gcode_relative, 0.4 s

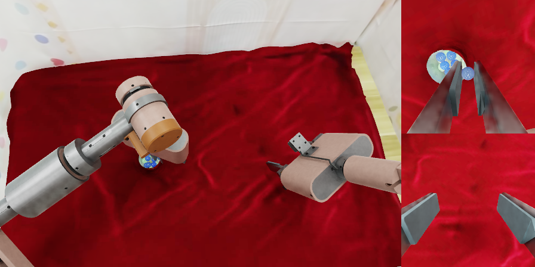R 433 -142 113, 40 30 -87, 61 -79 1, 67. L 461 134 58, -1 -1 -100, -40 -92 1, 12. Camera 258 61 695, 37 -4 -93, -4 -100 2

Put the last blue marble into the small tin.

T1 G91 G1 X0.0 Y0.0 Z0.0 A0.0 B0.0 C0.0 S67.7
T2 G91 G1 X4.3 Y28.3 Z5.7 A0.2 B-0.1 C0.3 S8.0
